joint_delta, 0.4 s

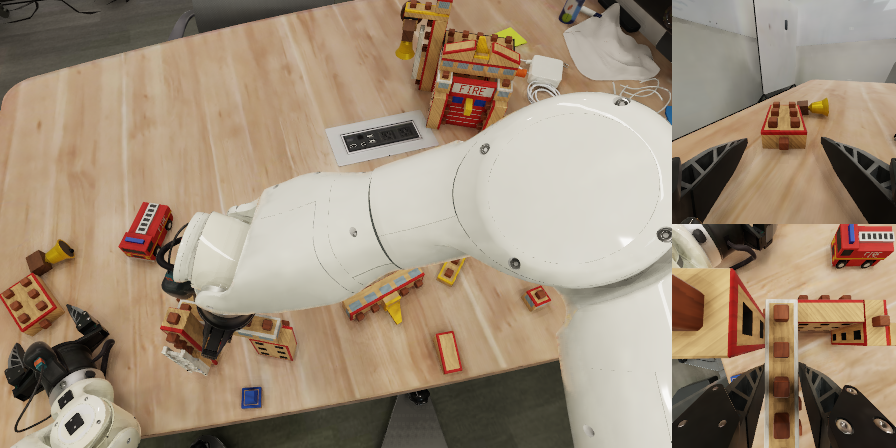R joints 22 -83 -41 -92 117 37 -4, 406 66 116, 11 24 -96, 91 -42 0, 31. L joints 55 -37 -9 -86 -72 -32 64, 498 388 30, 83 50 -26, 52 -86 0, 89. Camera 171 -46 744, 50 -12 -86, -24 -97 0

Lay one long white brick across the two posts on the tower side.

R500489490506506501503469 L500500500500500500500501
